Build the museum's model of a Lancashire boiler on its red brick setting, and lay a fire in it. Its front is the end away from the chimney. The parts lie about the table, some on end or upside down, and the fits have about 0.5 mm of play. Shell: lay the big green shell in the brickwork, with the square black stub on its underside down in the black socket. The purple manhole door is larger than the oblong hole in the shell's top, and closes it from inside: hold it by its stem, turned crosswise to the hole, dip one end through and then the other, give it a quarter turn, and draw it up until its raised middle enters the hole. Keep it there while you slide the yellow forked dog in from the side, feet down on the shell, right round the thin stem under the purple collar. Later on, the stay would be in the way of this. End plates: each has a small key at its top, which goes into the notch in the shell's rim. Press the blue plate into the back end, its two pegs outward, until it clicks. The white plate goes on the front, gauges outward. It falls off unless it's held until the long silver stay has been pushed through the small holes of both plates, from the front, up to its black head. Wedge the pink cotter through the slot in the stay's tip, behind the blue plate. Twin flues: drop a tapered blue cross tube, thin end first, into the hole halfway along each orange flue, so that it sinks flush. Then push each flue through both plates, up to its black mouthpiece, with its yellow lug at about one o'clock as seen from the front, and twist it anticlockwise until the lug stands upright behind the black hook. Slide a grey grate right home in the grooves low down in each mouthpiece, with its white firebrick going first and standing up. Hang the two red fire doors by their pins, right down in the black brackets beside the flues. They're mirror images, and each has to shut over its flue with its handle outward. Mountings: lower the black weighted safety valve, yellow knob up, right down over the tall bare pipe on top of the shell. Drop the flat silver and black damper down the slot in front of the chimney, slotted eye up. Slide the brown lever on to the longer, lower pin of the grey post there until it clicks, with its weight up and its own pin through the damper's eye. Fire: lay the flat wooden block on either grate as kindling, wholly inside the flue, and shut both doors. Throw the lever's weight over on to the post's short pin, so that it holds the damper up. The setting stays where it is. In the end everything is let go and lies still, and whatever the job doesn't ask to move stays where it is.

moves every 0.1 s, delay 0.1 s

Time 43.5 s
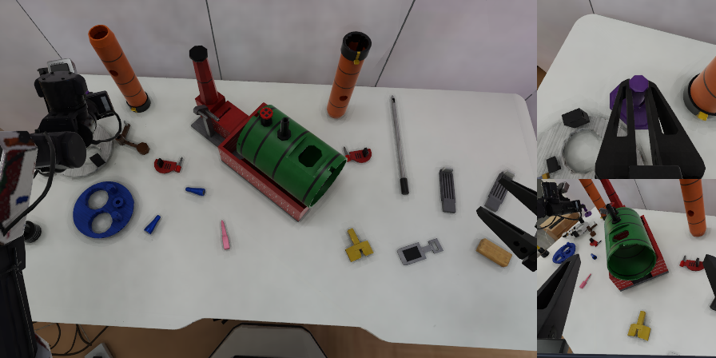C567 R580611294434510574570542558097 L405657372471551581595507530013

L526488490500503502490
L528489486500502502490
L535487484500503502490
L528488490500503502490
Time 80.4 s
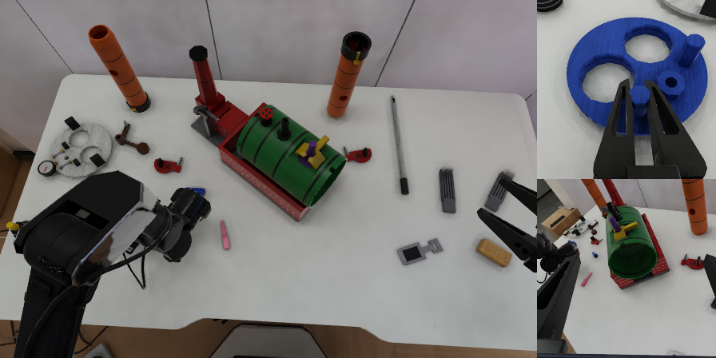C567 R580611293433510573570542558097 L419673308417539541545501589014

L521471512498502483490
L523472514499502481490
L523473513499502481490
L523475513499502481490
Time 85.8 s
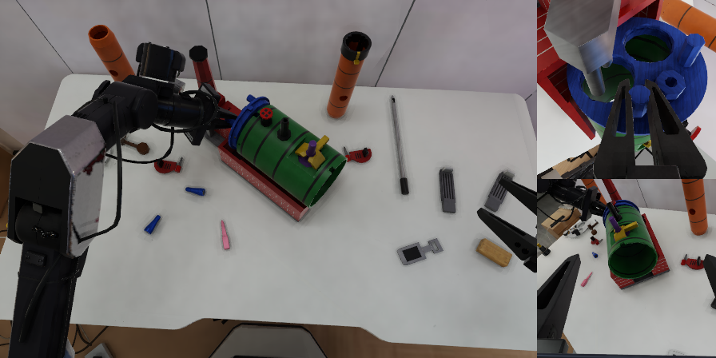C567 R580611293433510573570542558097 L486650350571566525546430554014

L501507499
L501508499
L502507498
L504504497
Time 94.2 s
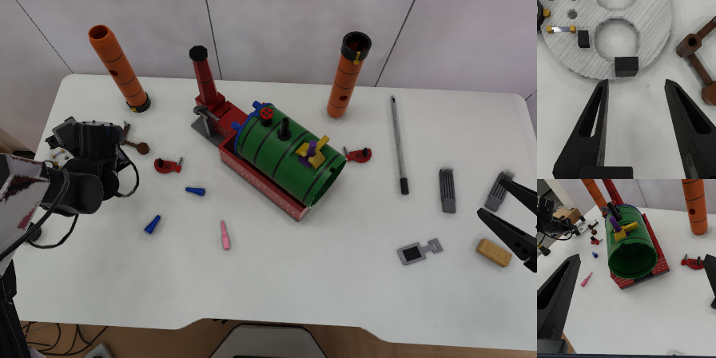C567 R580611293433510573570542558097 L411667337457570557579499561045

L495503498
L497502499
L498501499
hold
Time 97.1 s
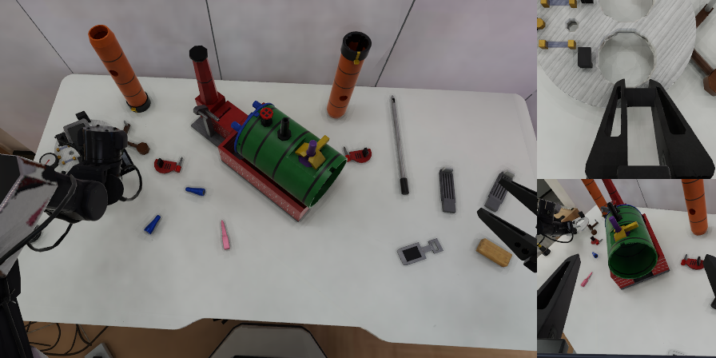C567 R580611293433510573570542558097 L412668337457567561585508552020

L527483489503512508490
L526485490503511507490
L527485489502511507490
L529484487502513508490
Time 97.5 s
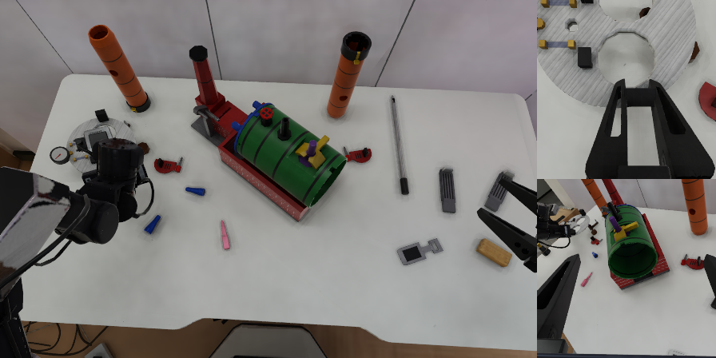C567 R580611293433510573570542558097 L423663333461562569591516537020

L526485490503511506490
L526485489503511506490
L529484487503512508490
L527485489503511506490
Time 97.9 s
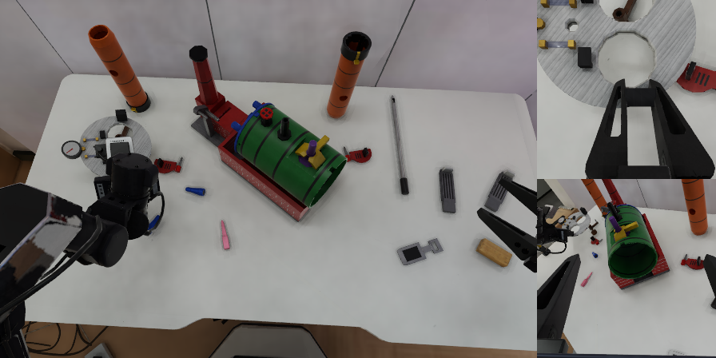C567 R580611293433510573570542558097 L431659328466557575594524525020

L527486489504511506490
L529484487504512508490
L527487489503511506490
L528485489504511506490
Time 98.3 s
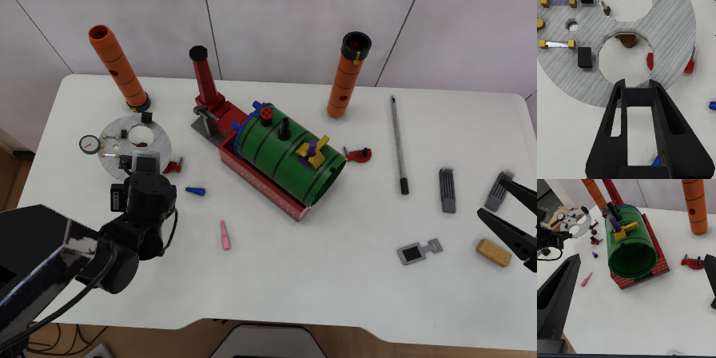C567 R580611293433510573570542558097 L443654323474551582593535508020

L529484487505512508490
L528486488504511506490
L528486488504511505490
L530484486505512507490
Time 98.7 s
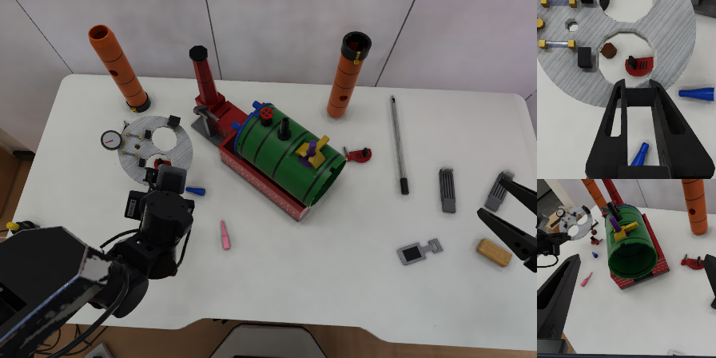C567 R580611293433510573570542558097 L453650318482545587590544496020

L528485487504511505490
L528486487504510505490
L531484487506511507490
L530486487505511506490
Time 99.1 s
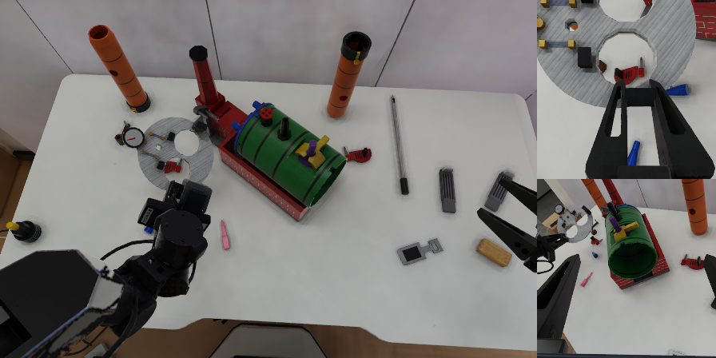C567 R580611293433510573570542558097 L463646313491539592584553485020

L530487487505510506490
L531485486506511507490
L531487487505511506490
L531488487505509506490
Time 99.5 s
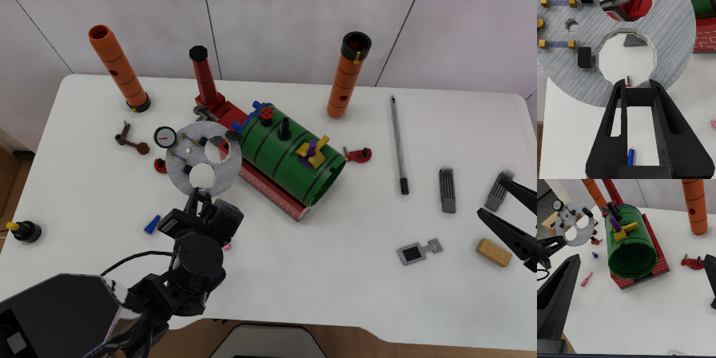C567 R580611293433510573570542558097 L473642308500533594575562478020

L534487486507509507490
L535488486507510506490
L534491487506509507490
L535491487506508508490
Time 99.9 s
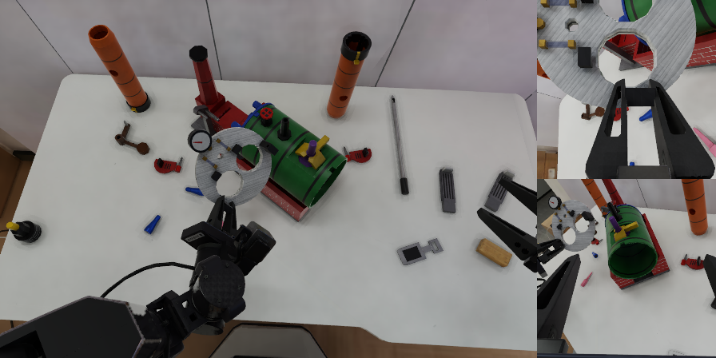C567 R580611293433510573570542558097 L485638302510526596565571474020

L537491487507508507490
L538493488507507507490
L538496488507505508490
L538496488507505508490
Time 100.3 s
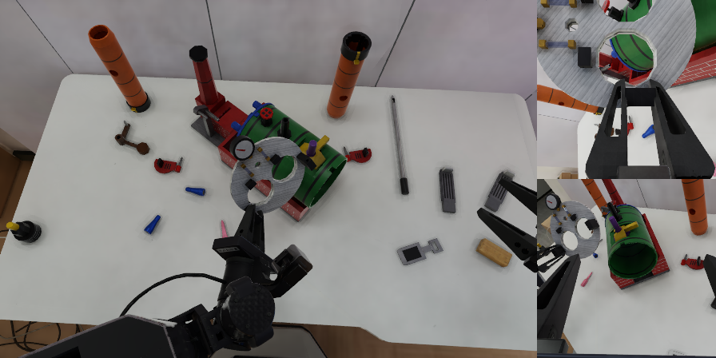C567 R580611293433510573570542558097 L499636297516519597551583476020

L538500490508504509490
L538504493508501510490
L534507495507500509490
L531513499506498509490
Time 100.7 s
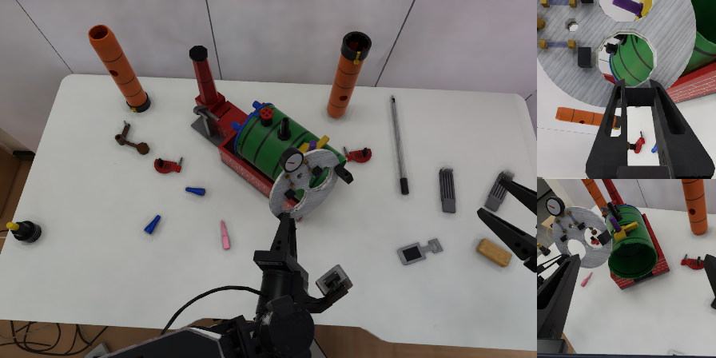C567 R580611293433510573570542558097 L513637294517511598536592484020

L529519503506495511490
L524518503504496509490
L521522505503496508490
L520523508504493510490
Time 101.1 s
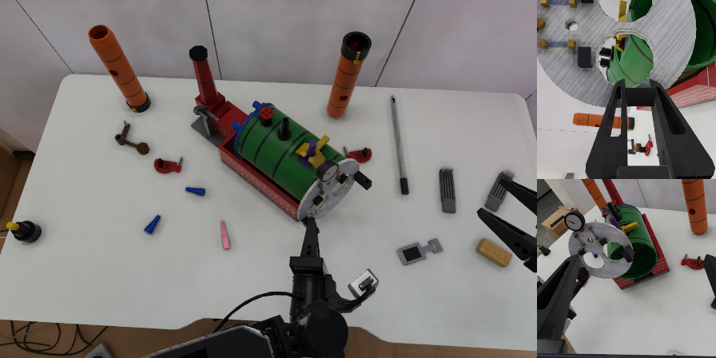C567 R580611293433510573570542558097 L522644295510506599522597492020

L517521508504493508490
L515523507502494507490
L513518507501495506490
L512514507501495505490
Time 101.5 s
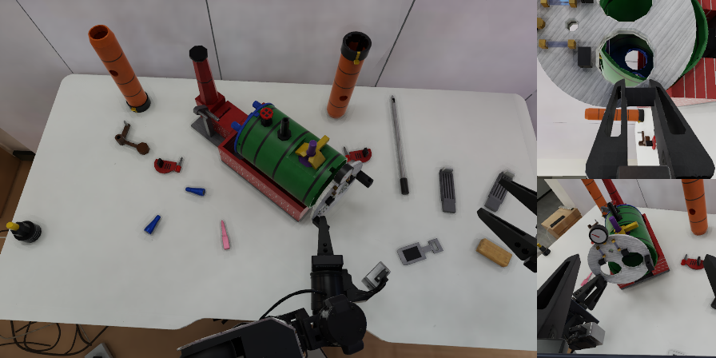C567 R580611293433510573570542558097 L527653298501502600510600498020

L509512506501496504490
L507508503501497502490
L502505504
L499503505501499500490
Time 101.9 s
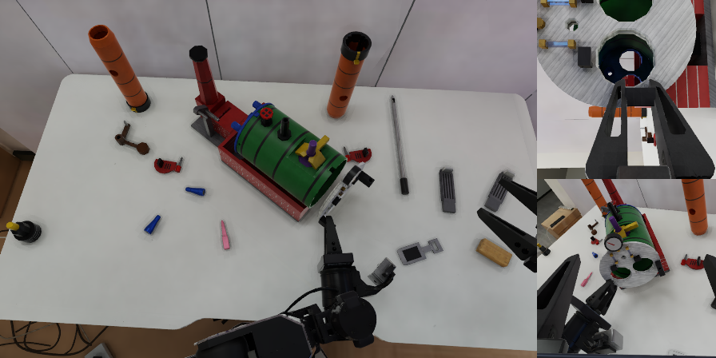C567 R580611293433510573570542558097 L531659300495501600502600499020

L497503506501499501490
L497503507
L498503506500498500490
L498503506
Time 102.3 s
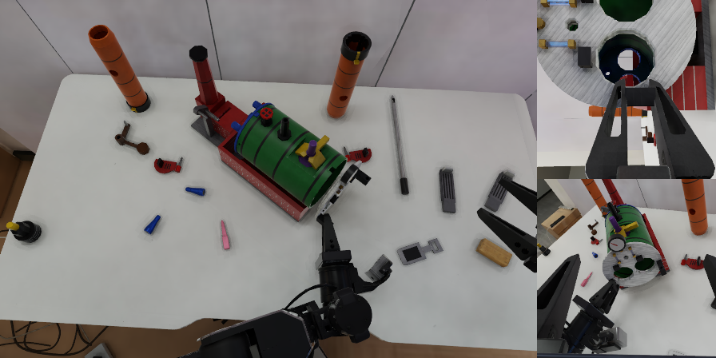C567 R580611293433510573570542558097 L530661301494500600501600500020

L498501505500499500490
L499500504
L500498502
L500498501
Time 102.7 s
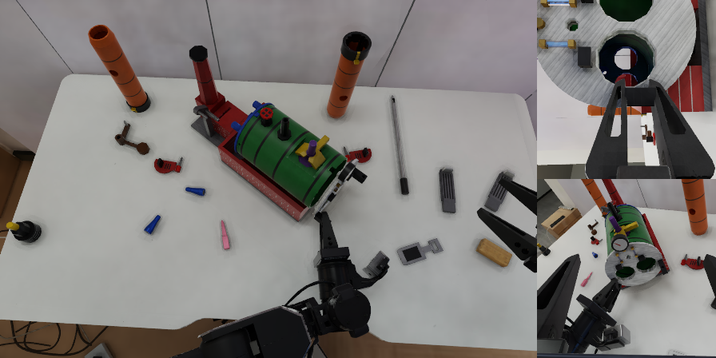C567 R580611293433510573570542558097 L529662303493500600500600499020

L500497501
L500498501
L500498501
L500497501
L501498500
L501498500
L500498500
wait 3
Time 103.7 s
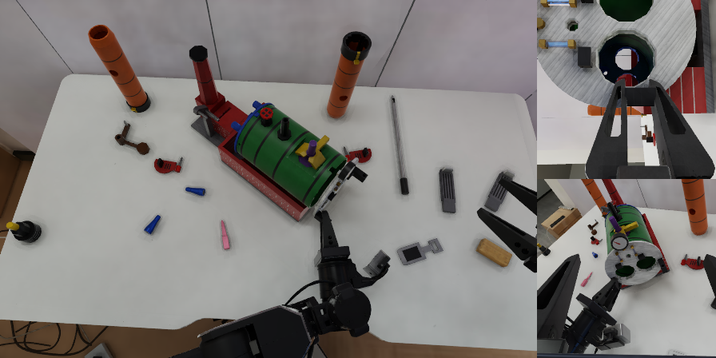C567 R580611293433510573570542558097 L529661303493500600500600500020

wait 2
L499502500501499500490
L498504501501498500490
L497506502501498500490
L496507503500498500490
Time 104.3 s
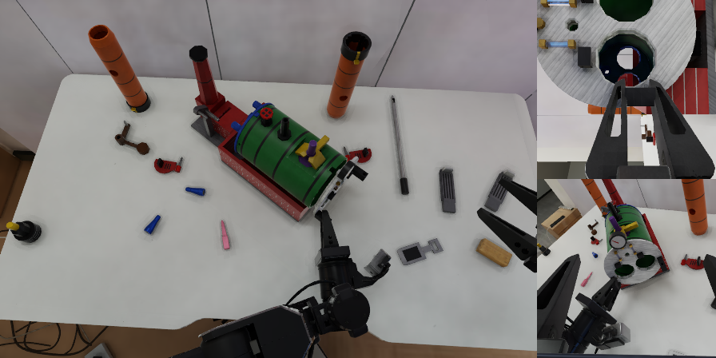C567 R580611293433510573570542558097 L529661303492499600501600501020

L495504504
L494502505
L494500505
L493499505
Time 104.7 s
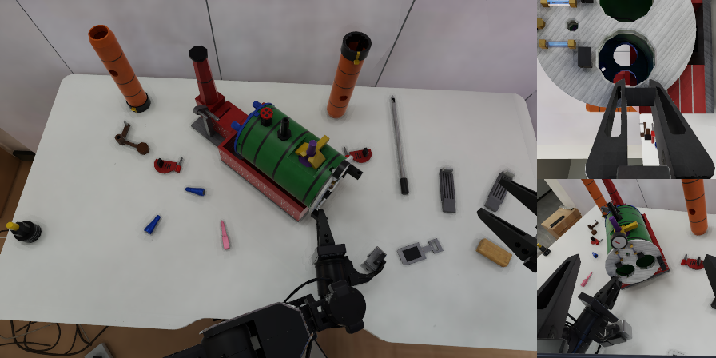C567 R580611293433510573570542558097 L528663304490499600501600501020

L494499505
L495499505
L496500504
L497500503
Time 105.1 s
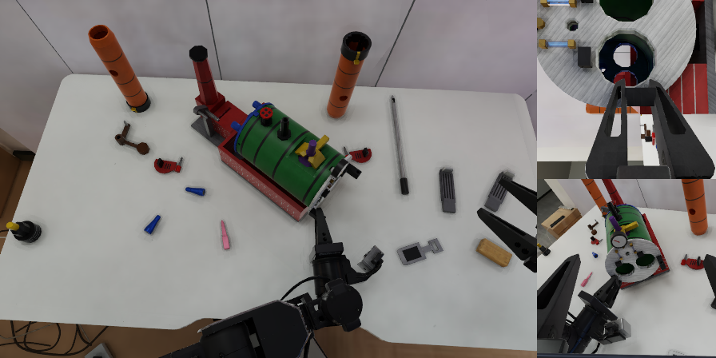C567 R580611293433510573570542558097 L527663305491499600501600501020

L497500503
L497500503
L497500503
L497500503
L500500500500500500490
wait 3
R499515505496505498460
R498529510491510497460
R495528507491506499460
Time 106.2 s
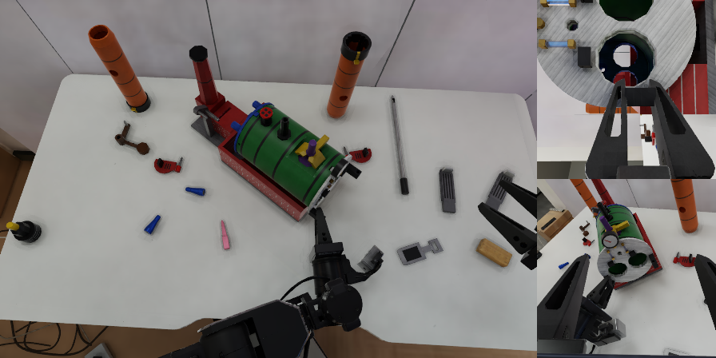C567 R581615295439514578575542551074 L527663305491499600501600501020

R495528507491505498464
R497533511490508496477
R495530508491506497491
R495531508490506496500
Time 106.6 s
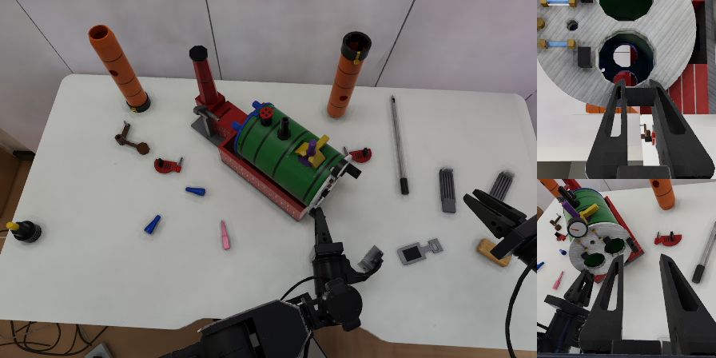C567 R581626299448526581581545537029 L527663305491499600501600501020

R496534510489508494500
R495530508490505495500
R494531508490504495500
R497534511490506493500
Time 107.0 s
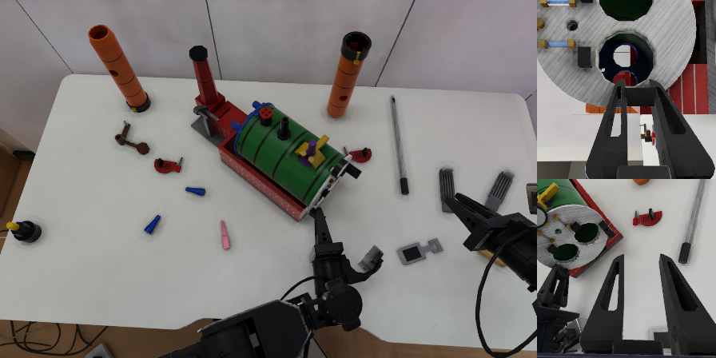C567 R580638302460541582588543522029 L527663305491499600501600501020

R495529510491505494500
R495529510492504493500
R496533511491505490500
R495529509492504492500
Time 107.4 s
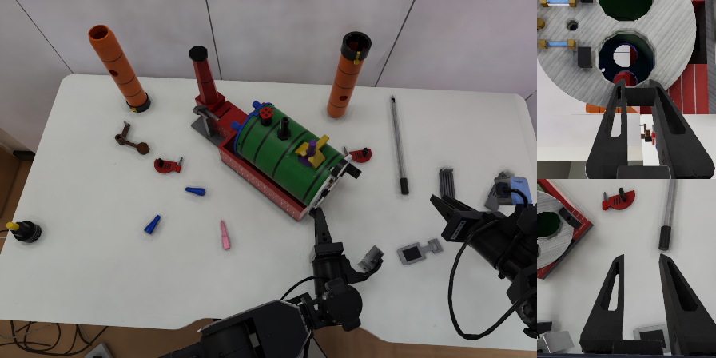C567 R580648306470552580593537510029 L527663305491499600501600501020

R494529509492503492500
R497529511493504491500
R495528510493502492500
R496517506496501495500
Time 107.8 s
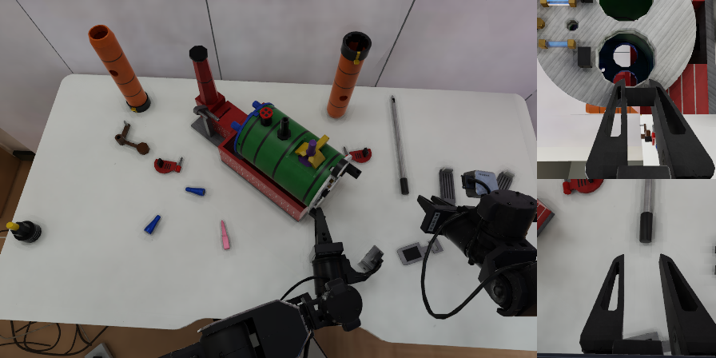C567 R580662310485565574597523499029 L527663305491499600501600501020

R497512507498501496500
R497512508498501497500
R496513508498500498500
R497511506498500498500
